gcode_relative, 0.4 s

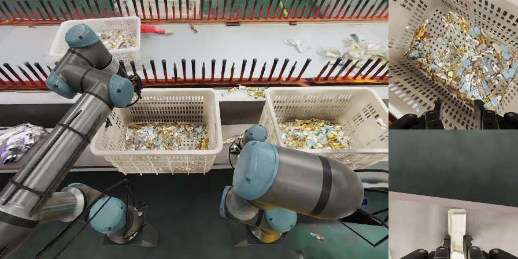R 339 -239 18, 22 3 -97, -16 99 0, 19. L 403 238 371, 14 -21 -97, -53 81 -25, 45. Camera -152 -1 977, 56 0 -83, -1 -100 0

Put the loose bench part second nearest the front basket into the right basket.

T1 G91 G1 X-1.6 Y1.5 Z40.3 A-0.4 B-0.5 C-0.5 S0.0
T2 G91 G1 X0.0 Y0.0 Z0.0 A0.0 B0.0 C0.0 S44.9
